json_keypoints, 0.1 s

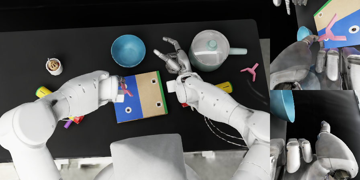R 595 -120 138, 55 83 1, -66 43 61, 95, tips -70 -37 198, -72 -152 197, -30 -76 98, -10 -80 92, 9 -86 81. L 480 44 106, 21 -74 -64, -18 61 -77, 9, tips -40 87 187, -42 104 189, -25 80 97, -5 82 91, 13 87 82. Camera 124 27 1283, 26 -3 -96, -11 -99 0
{"right": {"points": [528.9, -220.4, 137.7, 633.2, -145.3, 103.1, 557.1, -95.4, 173.4], "thumb": [-69.8, -36.6, 198.2], "index": [-71.9, -151.6, 197.1], "middle": [-30.1, -76.0, 98.3], "ring": [-9.9, -80.0, 91.6], "little": [9.1, -86.1, 81.0]}, "left": {"points": [455.4, 132.8, 182.0, 477.5, 52.7, 94.2, 482.7, 34.7, 116.9], "thumb": [-39.9, 87.1, 187.4], "index": [-41.7, 104.3, 188.9], "middle": [-24.8, 79.9, 96.5], "ring": [-4.9, 81.8, 91.5], "little": [13.4, 87.1, 81.5]}}

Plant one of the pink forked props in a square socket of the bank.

{"left": {"points": [458.5, 116.5, 214.9, 495.1, 19.3, 153.9, 502.0, 12.4, 172.7], "thumb": [-39.9, 87.1, 187.5]}}
